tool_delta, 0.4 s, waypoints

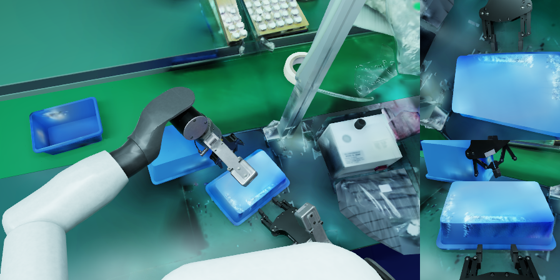R 161 809 193, -56 41 72, 79 0 61, 43. L 62 769 328, 44 90 3, -68 36 -64, 0. Camera 833, 0 90 44, 100 0 0

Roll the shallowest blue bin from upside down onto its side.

R502500508499500500501 L501502504500500500500
